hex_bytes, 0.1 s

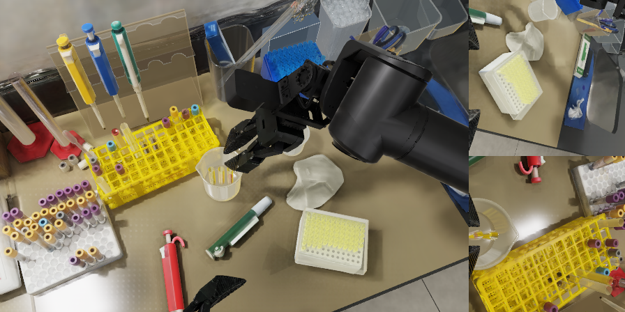R -8 705 335, -56 82 -4, -7 0 100, 21. L 35 632 78, 60 56 58, 69 0 -72, 60. Camera 832, 0 90 43, 100 0 0

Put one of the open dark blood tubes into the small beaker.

89085884480B7EA7E4C6E8008008008008008005DE
